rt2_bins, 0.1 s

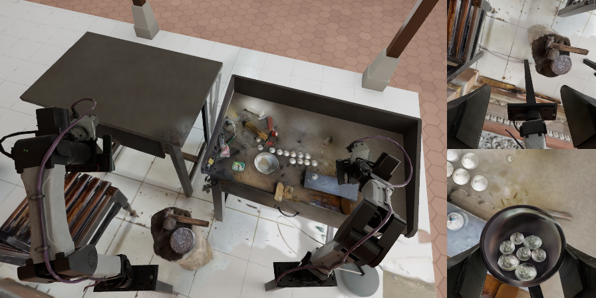R 355 -519 98, 77 3 -64, 17 -97 16, 76. L 275 347 317, 48 -2 -88, -1 -100 1, 87. Camera -83 -22 987, 52 -1 -85, -2 -100 0

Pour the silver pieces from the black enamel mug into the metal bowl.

0 131 138 130 126 133 142 156 128 128 128 128 128 128 0
